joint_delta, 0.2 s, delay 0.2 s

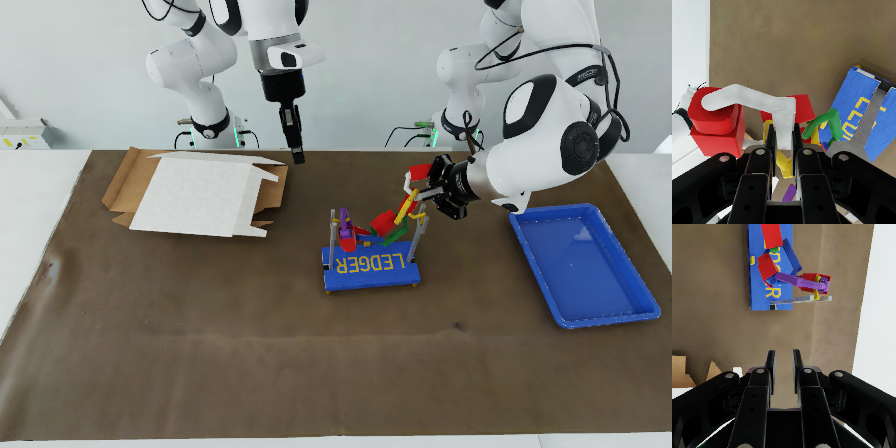R joints 31 -17 3 -122 -8 131 -56, 479 -96 315, 41 16 -90, 90 7 42, 18. L joints 3 17 -24 -88 -21 83 -129, 506 175 230, -45 -36 -82, 79 28 -55, 14. Camera 1041 -46 876, -58 3 -82, 2 100 2

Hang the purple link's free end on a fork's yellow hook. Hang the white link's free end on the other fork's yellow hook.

R475510448560559373485499 L434517490557598512442486
